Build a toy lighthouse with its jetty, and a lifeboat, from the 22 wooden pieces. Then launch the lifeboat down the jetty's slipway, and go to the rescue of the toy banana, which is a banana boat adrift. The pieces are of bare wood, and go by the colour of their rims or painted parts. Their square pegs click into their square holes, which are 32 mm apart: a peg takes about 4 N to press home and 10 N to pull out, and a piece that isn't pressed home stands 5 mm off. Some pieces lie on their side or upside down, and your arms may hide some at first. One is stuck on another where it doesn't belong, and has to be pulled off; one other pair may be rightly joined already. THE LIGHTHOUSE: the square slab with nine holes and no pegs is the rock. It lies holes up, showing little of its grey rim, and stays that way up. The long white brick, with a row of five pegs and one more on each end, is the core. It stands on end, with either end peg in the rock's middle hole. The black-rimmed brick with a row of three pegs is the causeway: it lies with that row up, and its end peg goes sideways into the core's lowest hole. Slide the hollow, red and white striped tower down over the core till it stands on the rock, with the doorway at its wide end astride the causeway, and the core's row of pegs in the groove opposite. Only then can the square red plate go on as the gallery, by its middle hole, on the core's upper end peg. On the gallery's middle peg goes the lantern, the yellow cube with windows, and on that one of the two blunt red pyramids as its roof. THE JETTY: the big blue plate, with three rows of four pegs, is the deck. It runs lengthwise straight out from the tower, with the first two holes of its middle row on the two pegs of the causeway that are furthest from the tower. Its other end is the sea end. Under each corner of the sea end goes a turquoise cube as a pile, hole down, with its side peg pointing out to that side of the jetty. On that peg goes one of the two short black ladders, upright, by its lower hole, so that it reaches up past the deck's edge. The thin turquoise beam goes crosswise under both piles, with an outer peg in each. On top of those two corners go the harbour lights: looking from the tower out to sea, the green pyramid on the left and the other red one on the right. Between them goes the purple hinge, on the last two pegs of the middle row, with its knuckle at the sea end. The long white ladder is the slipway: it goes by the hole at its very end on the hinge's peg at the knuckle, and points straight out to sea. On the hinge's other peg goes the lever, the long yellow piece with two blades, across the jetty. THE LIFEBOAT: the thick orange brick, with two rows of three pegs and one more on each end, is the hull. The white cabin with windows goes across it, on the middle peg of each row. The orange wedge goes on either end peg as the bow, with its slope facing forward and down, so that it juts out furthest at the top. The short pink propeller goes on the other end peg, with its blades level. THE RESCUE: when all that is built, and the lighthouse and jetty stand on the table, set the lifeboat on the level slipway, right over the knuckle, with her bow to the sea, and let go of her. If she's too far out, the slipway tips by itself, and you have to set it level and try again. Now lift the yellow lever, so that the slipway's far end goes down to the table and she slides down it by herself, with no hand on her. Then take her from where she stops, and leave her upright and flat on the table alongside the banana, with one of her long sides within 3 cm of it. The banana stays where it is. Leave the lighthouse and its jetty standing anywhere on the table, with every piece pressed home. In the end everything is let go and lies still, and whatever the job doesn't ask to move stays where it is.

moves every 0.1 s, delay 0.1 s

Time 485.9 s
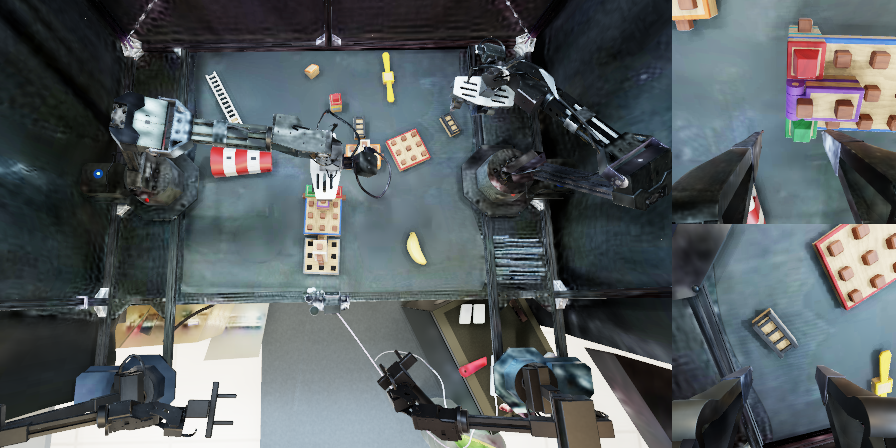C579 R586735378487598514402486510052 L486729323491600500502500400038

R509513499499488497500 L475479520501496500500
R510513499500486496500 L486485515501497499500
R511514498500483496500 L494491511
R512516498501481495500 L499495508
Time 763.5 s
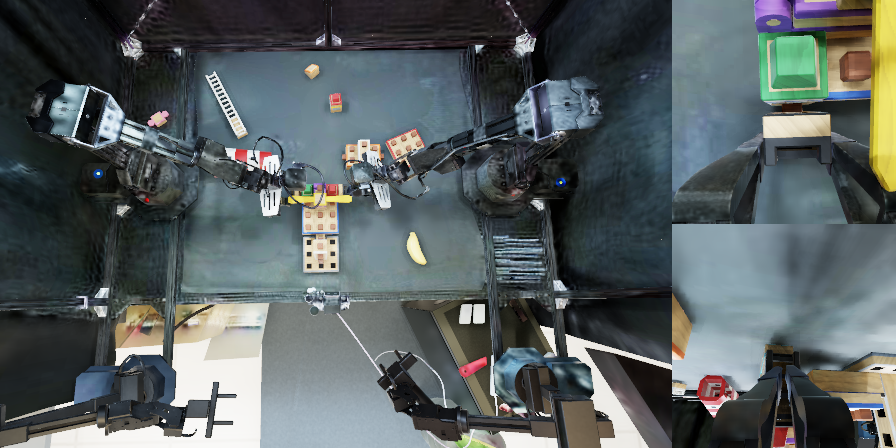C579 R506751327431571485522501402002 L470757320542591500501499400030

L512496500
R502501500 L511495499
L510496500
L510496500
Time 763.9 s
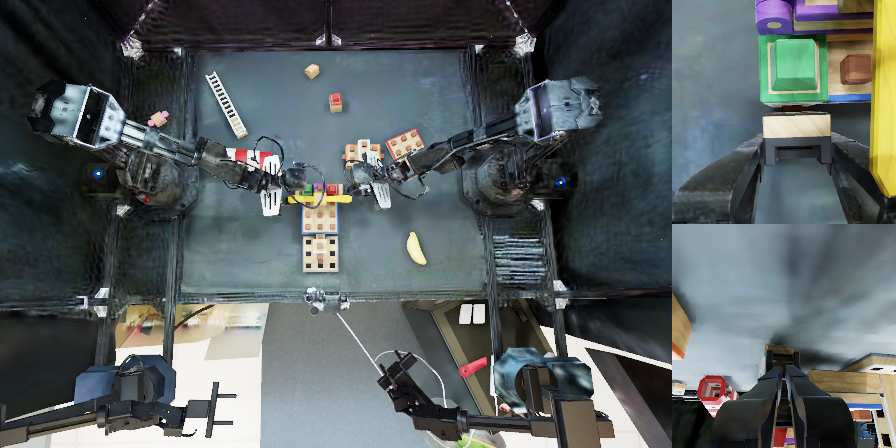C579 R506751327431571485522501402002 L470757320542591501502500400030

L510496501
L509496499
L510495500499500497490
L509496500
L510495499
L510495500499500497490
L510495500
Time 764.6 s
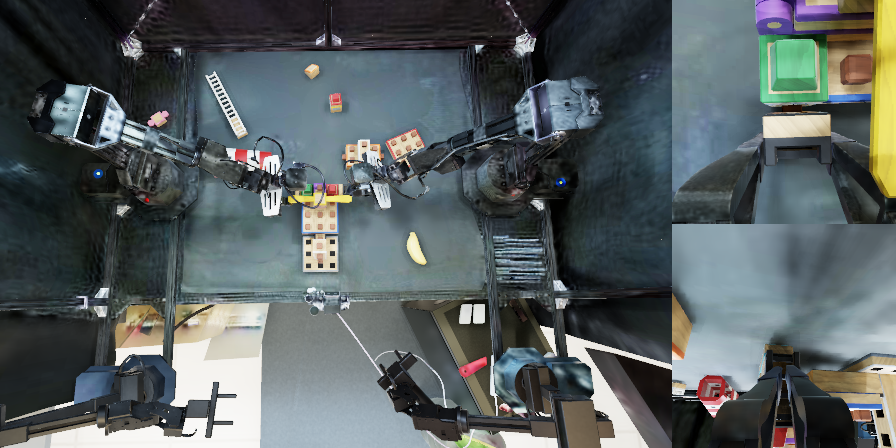C579 R506751327431571485522501402002 L470757320542591500502500400030

L511495500500500497490
L511495499499500497490
L510496499
L509496499
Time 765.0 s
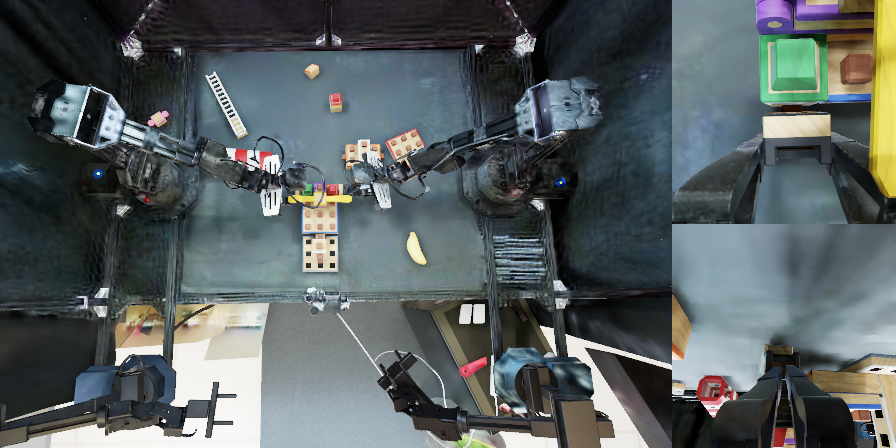C579 R506751327431571485522501402002 L470757320542591500502500400030

L511494500500500497490
L511495499500500497490
R497496501499501501500 L510496499499500497490
R494493501499501502500 L509497499499500497490
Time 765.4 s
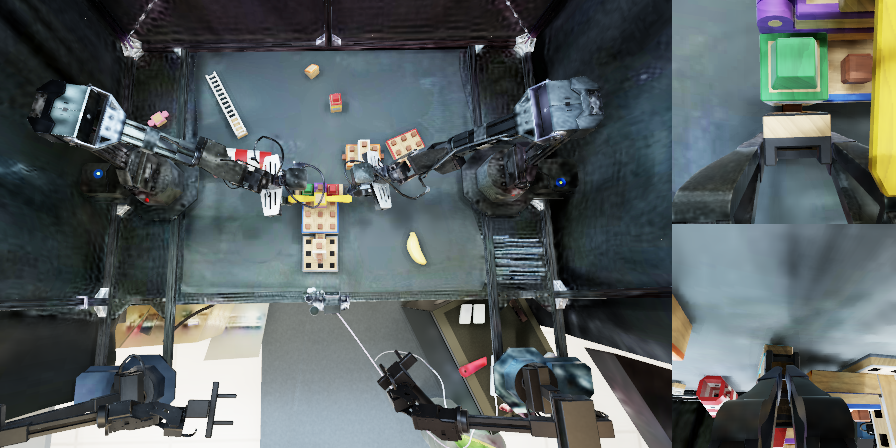C579 R506751327431571485522500402002 L470757320542591501502500400030

R493492500 L512494499499500496490
R491488501500501504500 L514492499500501495490
R490488502500501504500 L516491499499501495490
R488487501499501505500 L518489499499501494490
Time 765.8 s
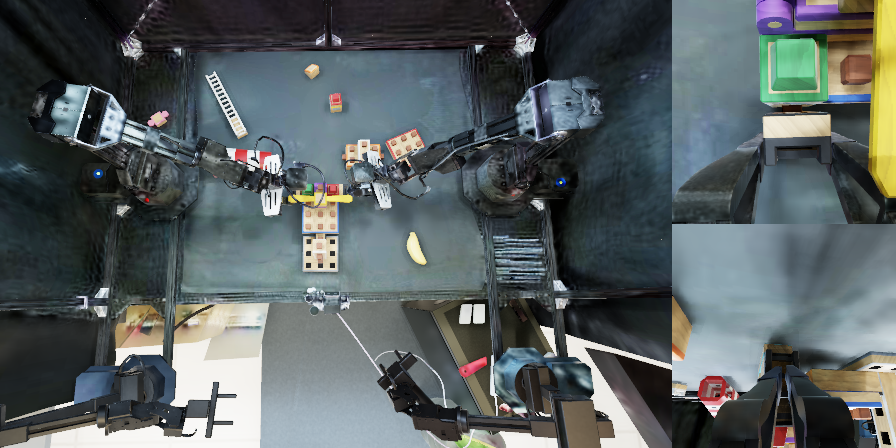C579 R506751327431570485521500402002 L471757320543590501501500400030

R489487501499500504500 L518489499499500494490
R489487501500500504500 L519489500499500494490
R489488501500500505500 L519488499499500495490
R489488502500500504500 L519488500499500497490
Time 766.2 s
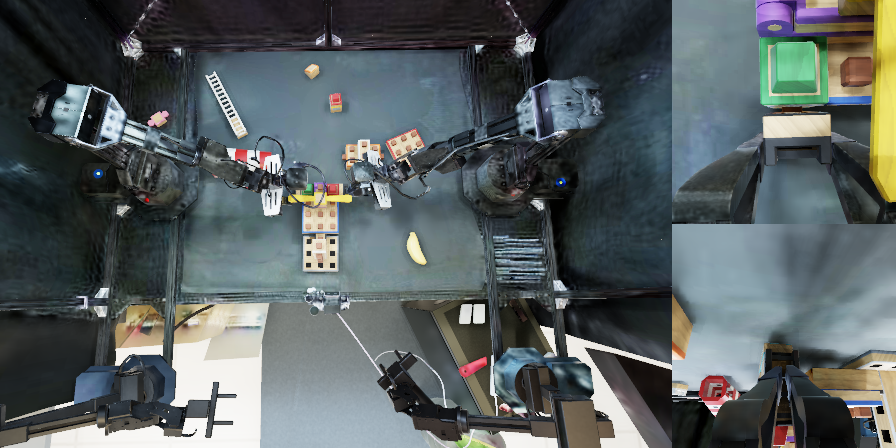C579 R506751327430570485521500402002 L471757320543590501501500400030

R489488500499500504500 L519487500499500496490
R489487501500500505500 L518488499499500495490
R489487501500500505500 L518489499499500492490
R489487500499500504500 L517489499498500490490
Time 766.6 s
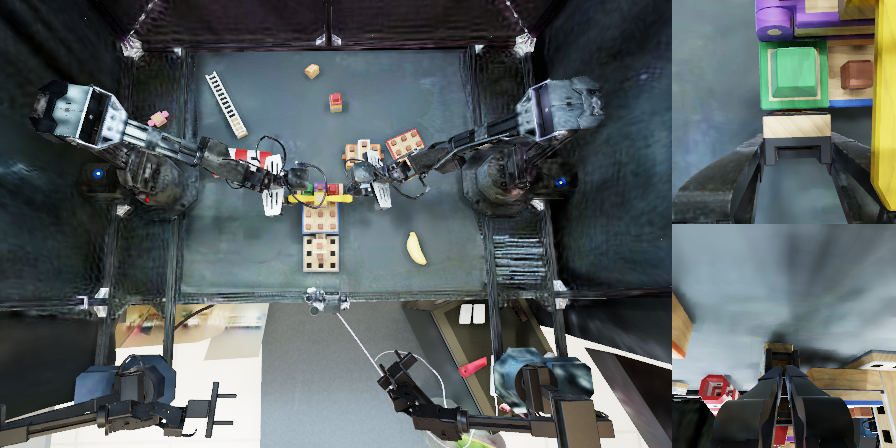C579 R506751327430570485521500402002 L471757320542591501502500400030

R489488500499500504500 L517489499498501490490
R490491501500500504500 L514490499499501493490
R490491502500500504500 L513490499499500495490
R489489501500500504505 L514489499500501497490
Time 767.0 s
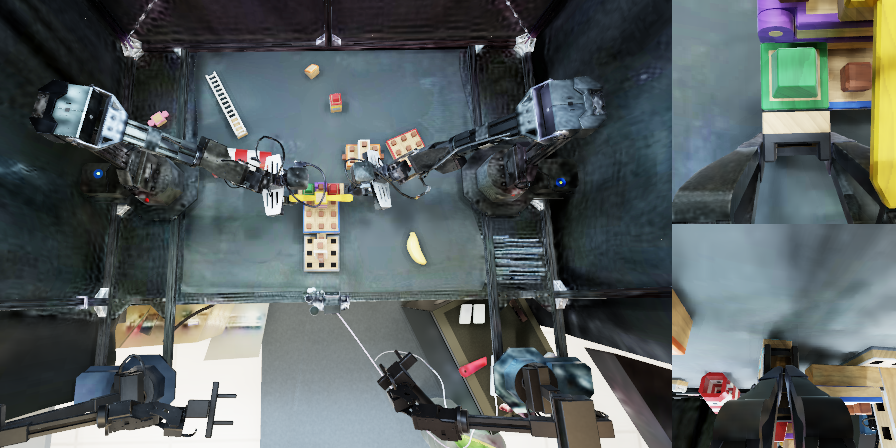C579 R505750327430570485521500402001 L472757320545589501502500400030

R491492501500500503505 L515489498499501496490
R490491501500500503505 L514489499499500496490
R492493500 L512492498499501496490
R494495500500500502500 L509494499500500498490
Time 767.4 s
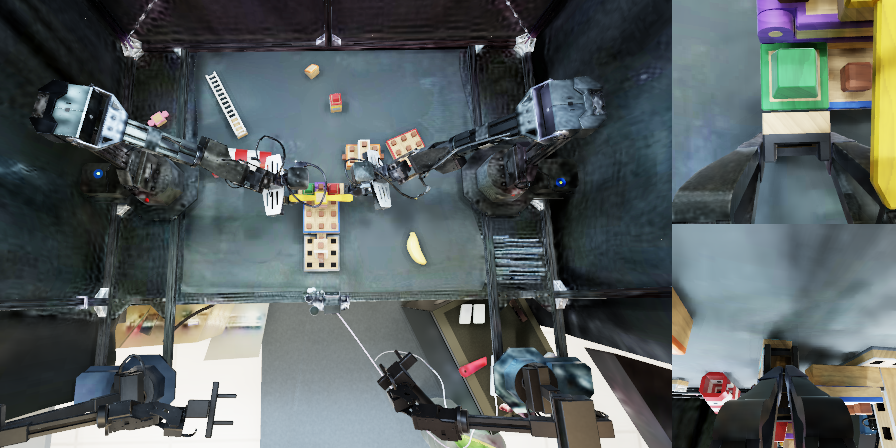C579 R505750327430570485521500402001 L472757320544590500502500400030

R493494501 L510494498
R494497500 L508497499
R496498500500499501500 L506499499500500499490
R497500500 L507499498
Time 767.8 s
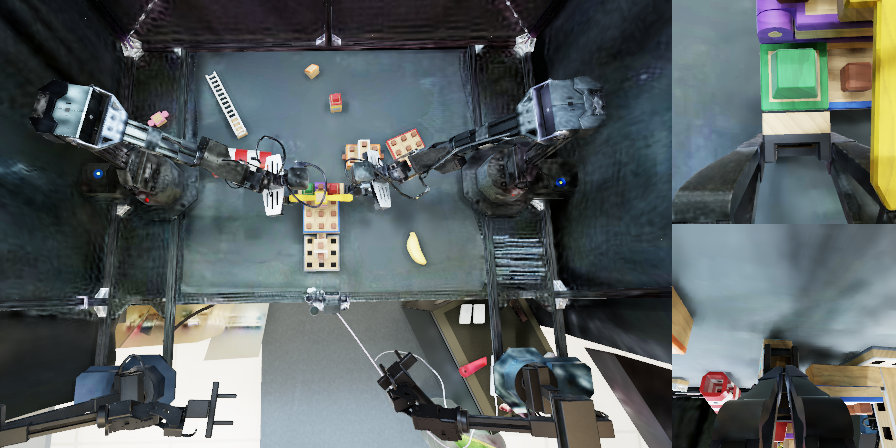C579 R505750327430569485521500402001 L472757320544590501502500400030

R498501500500499500500 L505501498
R498501499501499500500 L504501498499501500490
R498502499 L504501499
R498501500 L505501499
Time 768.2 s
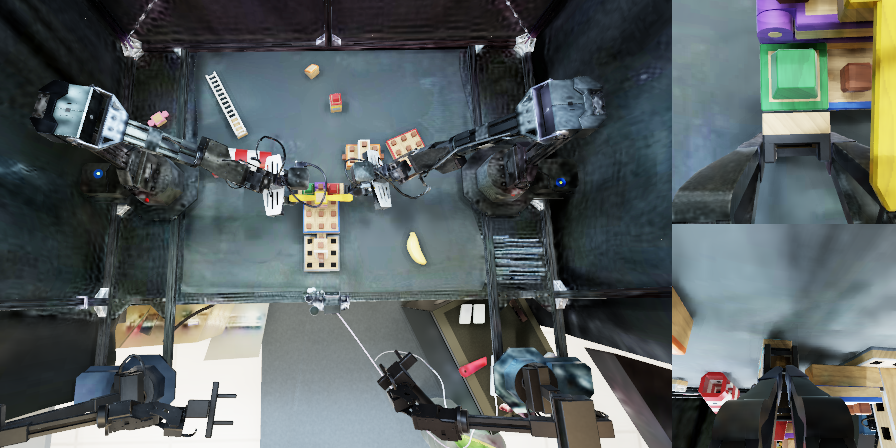C579 R505750327430570485521500402002 L472757320543590500502499400030

R497501501 L505500499
R498502500 L505500498
R498502500 L505500499
R499502500 L505500498
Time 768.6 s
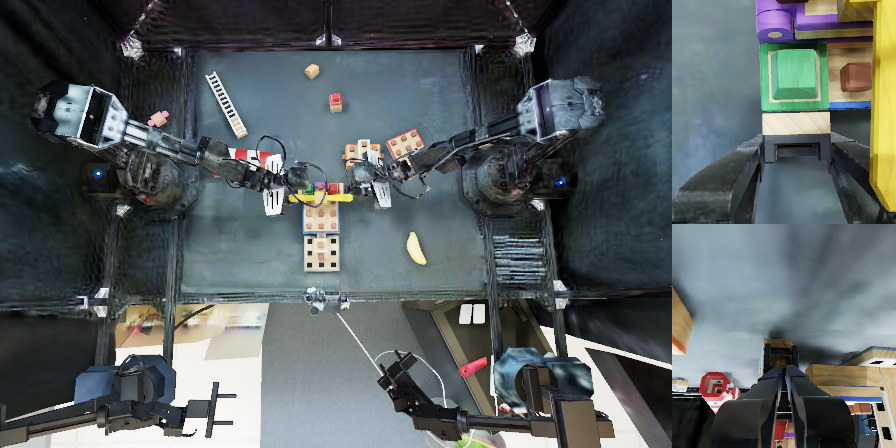C579 R505750327430570485521500402002 L472757320543590500502499400030

R498502501 L505500498
R498501499 L505499498
R498502500 L505500499
R498502499 L505499499
R498501501 L505500498
R498502501 L505500498
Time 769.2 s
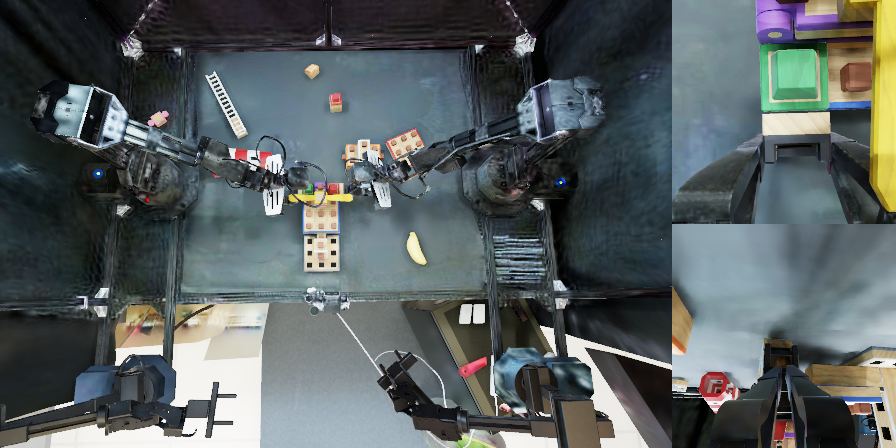C579 R505750327430570485521500402002 L472757320543590500502499400030

R498502500 L505500498
R498502500 L505500498
R498501500 L505500499
R498501501 L505500498
R499502500 L505501498
R498501499 L505500498
R498502500 L504501498
R501503500 L503502498
R505505501500500499500 L502503498
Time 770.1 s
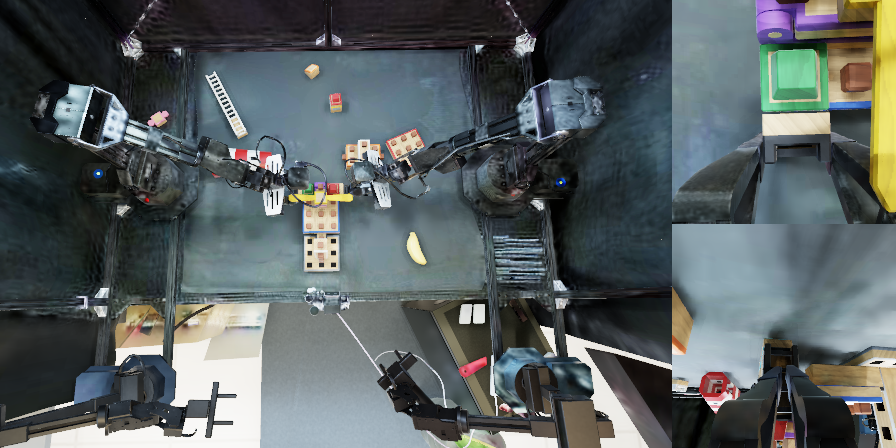C579 R505750327430569485521500402002 L472757320543590500502499400030

R506501501 L502504498
R509499500500500501500 L502504498
R513495501 L501504498500501500519
R517494501500501500500 L501503498500501500519
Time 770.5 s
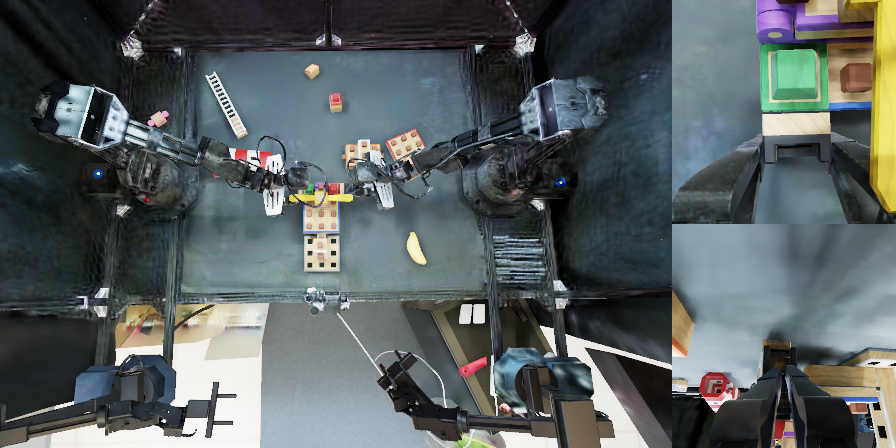C579 R508749327429569485521500402003 L472758320544590500502500400034

R518489500 L501502498500500500513
R516486498 L501503498
R508482509505501500500 L501503498
R502481521509502501500 L500503498
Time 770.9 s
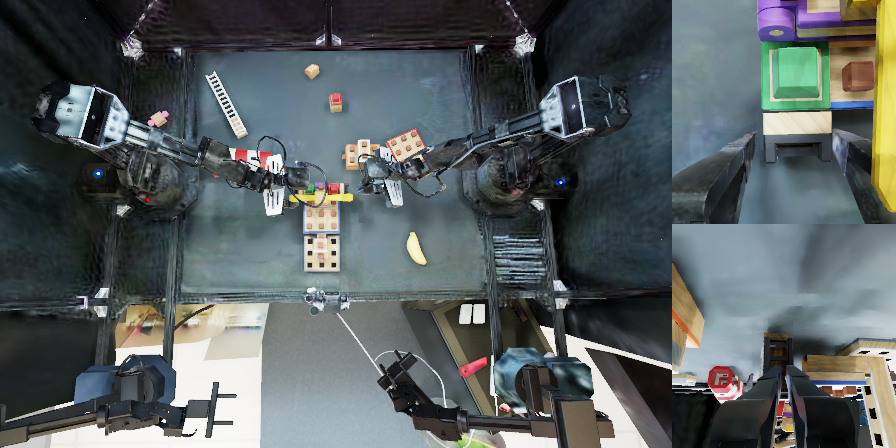C579 R513744328428568486519500402003 L472758321544590501502500400048

R498481533511505501540 L500498497
R495481540512508501540 L497496498499501499500
R492481543513509501538 L496493496
R495482543513509500518 L495490496
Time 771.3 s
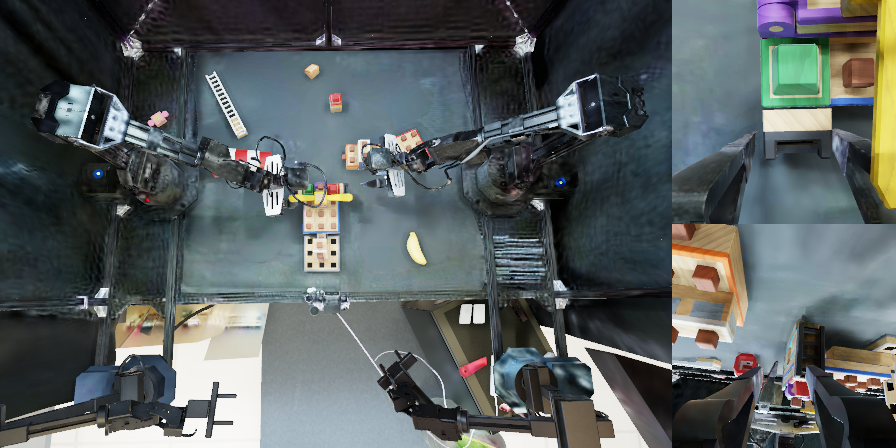C579 R513738339427569500512513402047 L471757320543590500502500400048

R497482544513510499507 L494489497
R499483544512510498500 L493490497
R503484544512509495500 L493490497
R507484543511509493500 L492491498
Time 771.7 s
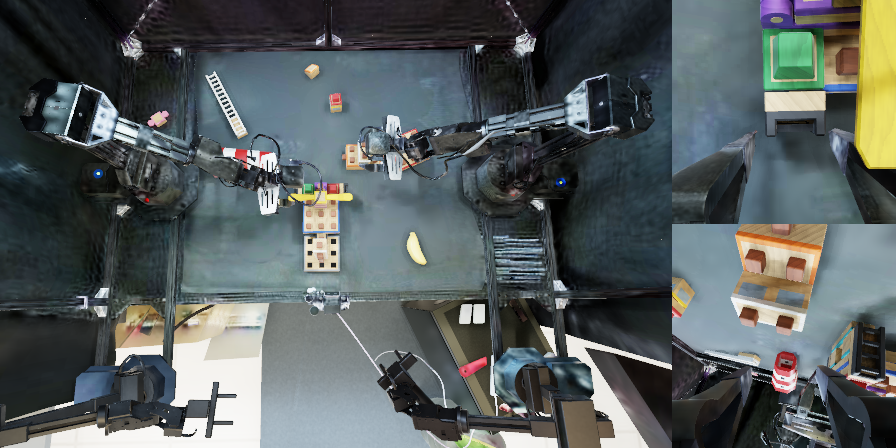C579 R513733353430569518504528404053 L469754320544590500502499400048

R509484541508510493500 L491493497
R514485538506510491500 L489492504501500501500
R519485537506509489500 L486491510503499503500
R516488530504507491500 L489492510503499503500
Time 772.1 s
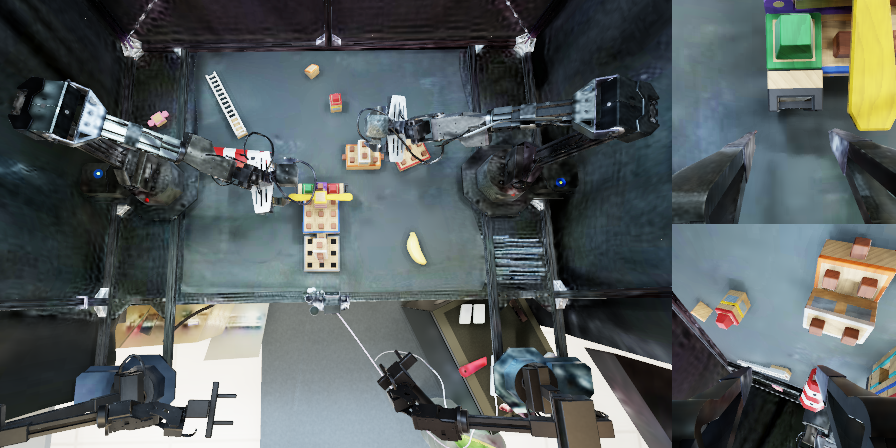C579 R519728366440574532498538408053 L465751321543590501502500400048

R520491525501505488500 L489496521504497509500
R525491523499503485500 L488500533506496515500
R530496519496501483500 L487496539505494518517
R531500514493499483500 L485494537503495519517
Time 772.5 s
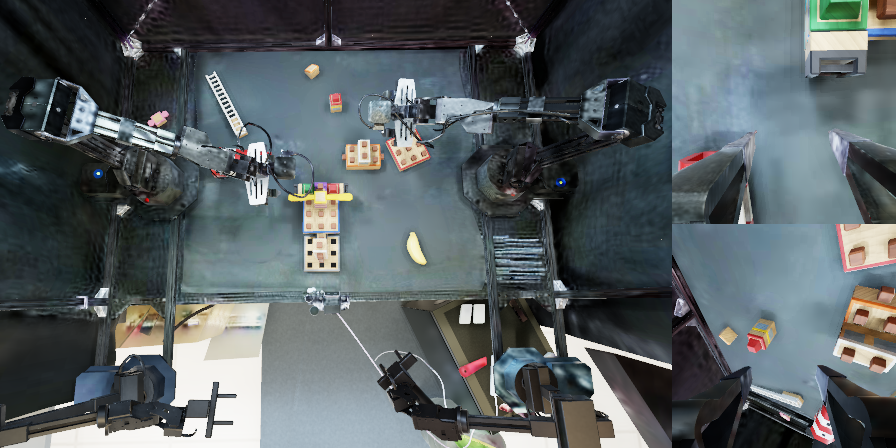C579 R528726374455582534504540408053 L458750331528596508505507400055

R529507506489496484500 L480493532501496520510
R528514501487494484500 L479491529499497520500
R524513497485492487500 L479489524496498520500
R521512494484491490500 L478487520494499519500
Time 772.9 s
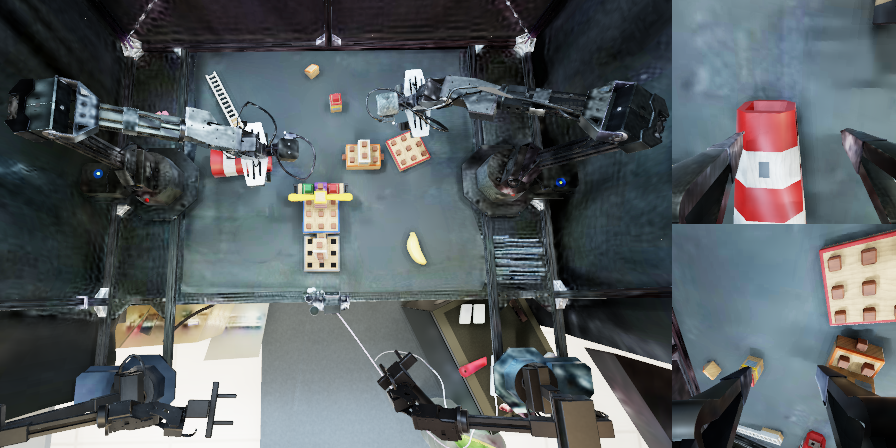C579 R539731375470593520519527406053 L448746341503600508506508400064

R512508496489494494500 L486491513495499513500
R508505494489494497500 L489500508495499510500
R507504493489492497500 L490508505495500508500
R507503494489493498500 L489511505496500508500
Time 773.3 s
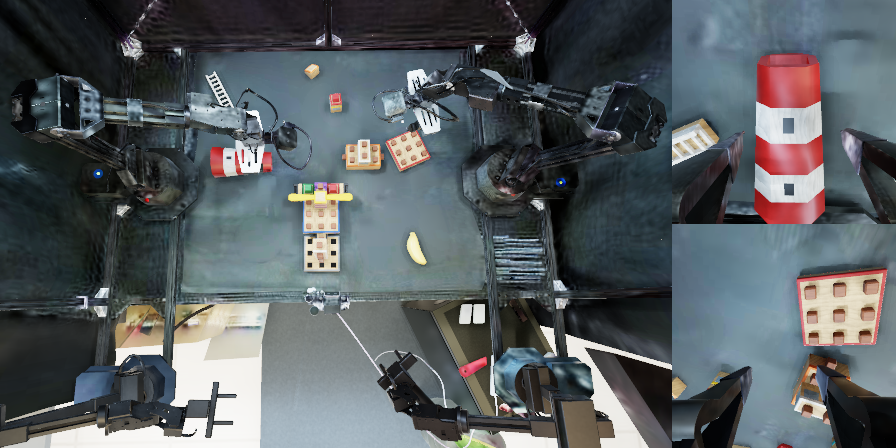C579 R543734372475597505531513406053 L441744344488599502505502400064

R503502497492496499500 L495507504497500505500
R498504498494497500500 L498504502499500503500
R498508497495497500500 L500502501
R498509498496497500500 L502502502
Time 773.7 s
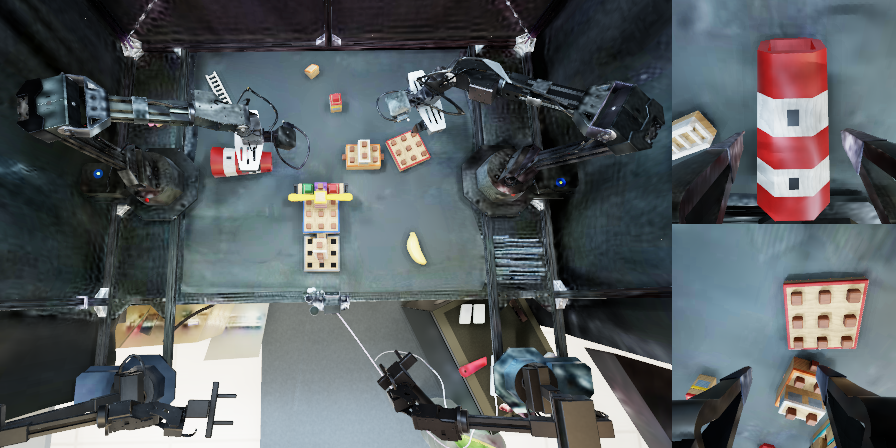C579 R544735371475597497536507407053 L439745344484599500505501400064

R500510498495498499500 L503501502
R500510497495498499500 L502502500
R501512496495498499500 L503501501
R502512496496498499500 L502501501
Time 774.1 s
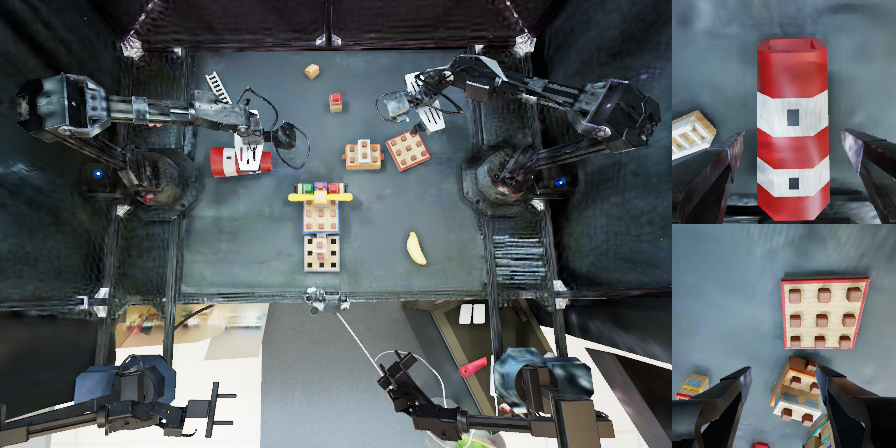C579 R544737370474596493538504408053 L439745344484599500505501400064

R502510497496499499500 L502501502
R502508498497499499500 L503502501
R502506499 L502502501
R502506499 L502502501
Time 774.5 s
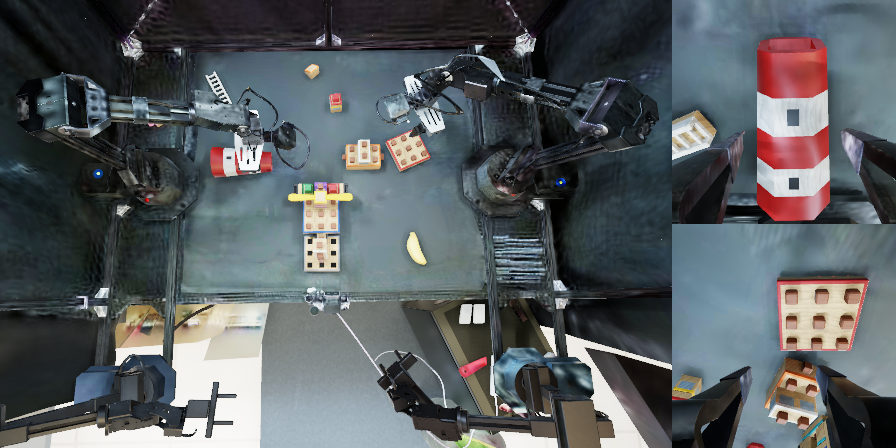C579 R544738369474596492540503408053 L439745344483599500505501400064

R502505499 L502502501
R502505499 L503502501
R502503499 L502502501
R502503499 L502502500
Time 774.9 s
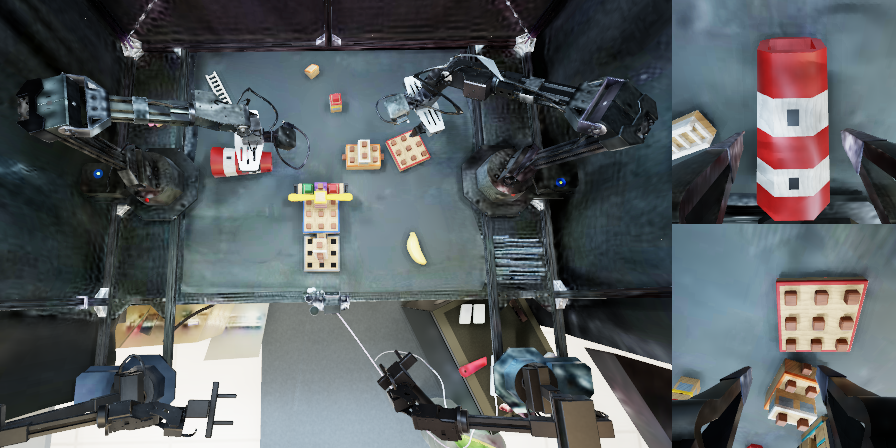C579 R544739369474596491540502408053 L439745344483599500505501400064

R502504498 L502501501
R502503500 L502501501
R502503499 L502502501
R501503500 L502502501
R502503498 L503502501
R502503499 L502501501
R501502499 L502502501
R502502499 L503500501
R501502500 L502501501
R501502499 L503500501
R502502499 L503500501
R509510489 L502509501499500499500
R516518479499499499500 L503517500
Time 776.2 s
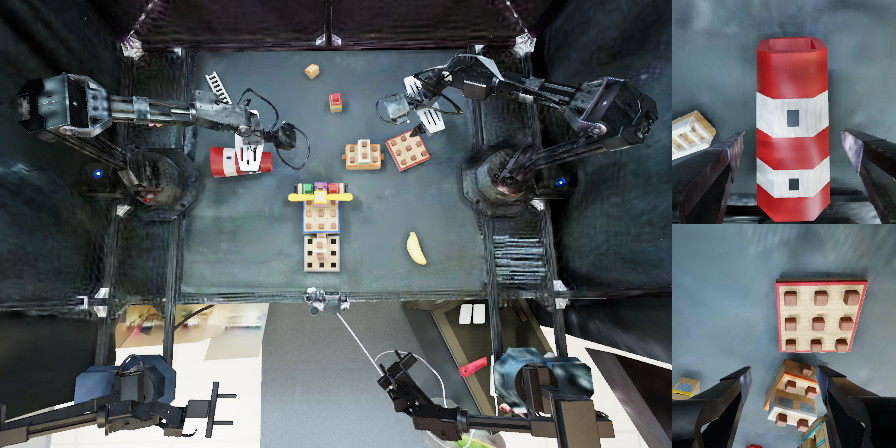C579 R545740369475596491539501408053 L439746344484599500505501400064

R519521472 L502524501499500498500
R512514480 L500517500
R508516484499499499500 L499515501
R507520487 L498514501
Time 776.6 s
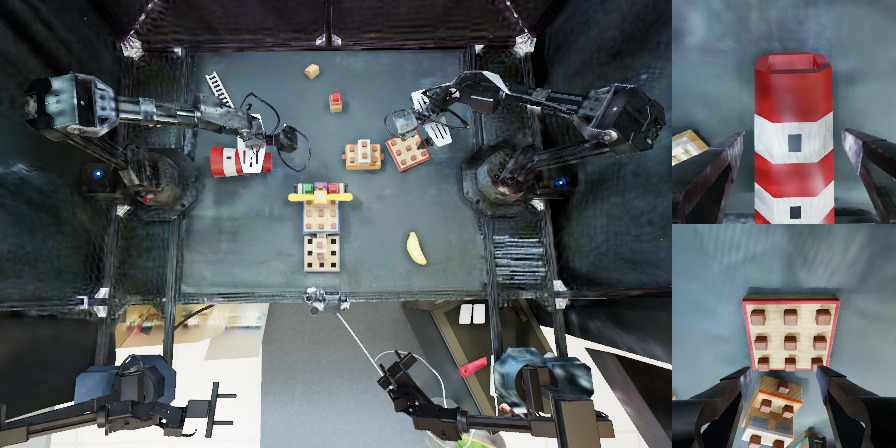C579 R550746362475596491540502408053 L440752344486599499505500400064

R507522487498499498500 L497515501
R506519489498499498500 L497513501
R505517490498499498500 L497511501
R503511492 L498507501
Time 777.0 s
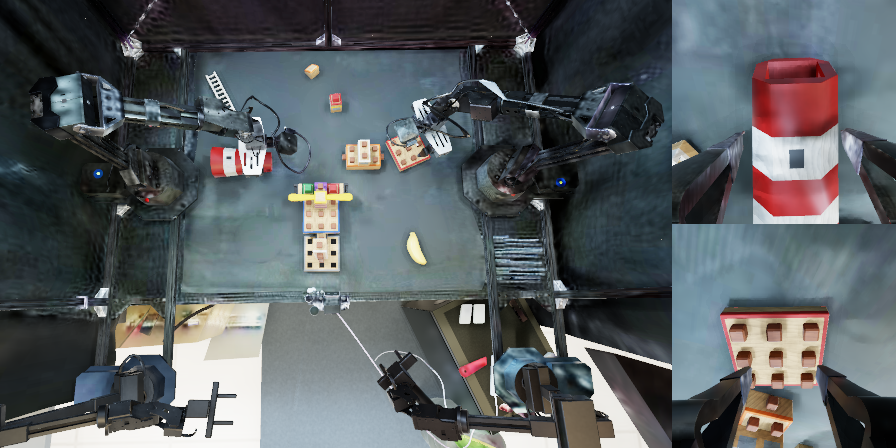C579 R552751359476596490540501408053 L440755344486599499505500400064

R501509495 L498507501
R501511496 L497507501
R501513496 L497508501
R499511496 L498508500500499501500
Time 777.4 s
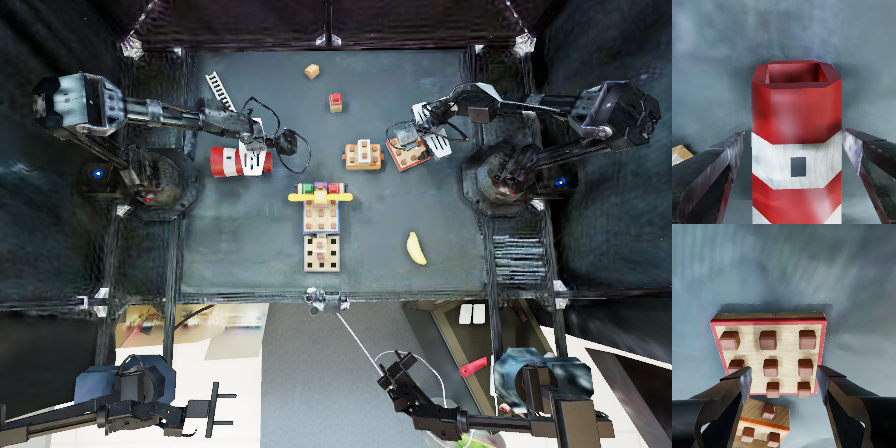C579 R552754359476596490540500408053 L440757344486599499505500400064

R500511495 L498508500
R500510496 L497507500
R500508496 L497505500
R501505497 L498504500
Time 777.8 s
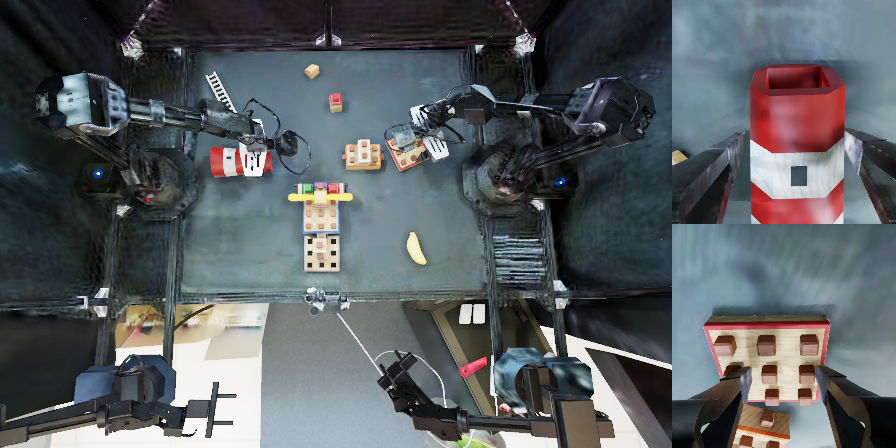C579 R551756359476596490540500408053 L440758344486599499505500400064

R502504496499499498480 L498503501500499501481
R502503496499499498480 L498503501500499501481
R502503497499498498487 L498503500500499501489
R502503496499499498489 L498503501500500501493
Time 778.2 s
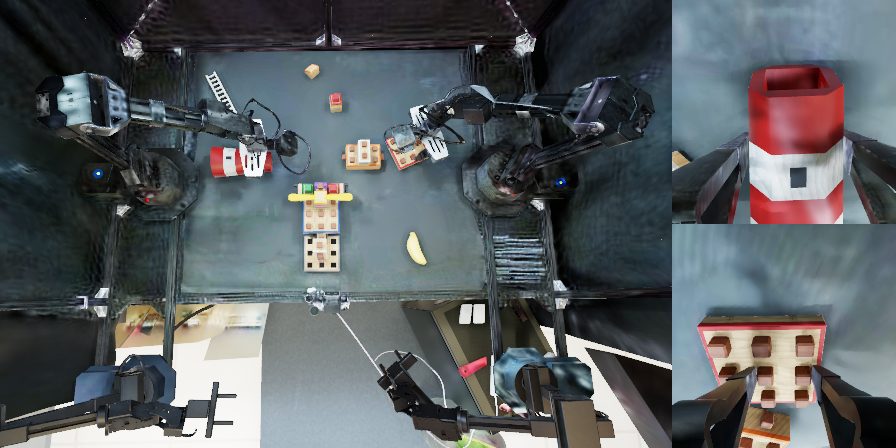C579 R551757359476597490540500408045 L440758344486599499505500400053

R502503496499499498489 L498503500500499501493
R502503496499499498489 L498503501500499501493
R502503497 L498503500
R503504497 L498503501
